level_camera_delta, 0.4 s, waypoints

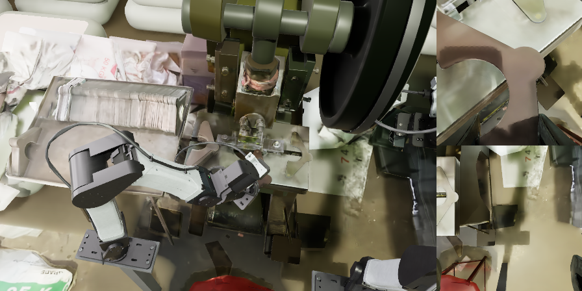R 430 569 407, 6 88 47, 99 2 -17, 98. L 92 829 429, 51 72 47, 65 4 -76, 44. Camera 874, 0 82 57, 100 0 0

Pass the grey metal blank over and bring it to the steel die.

R500500500 L516480489519542494489
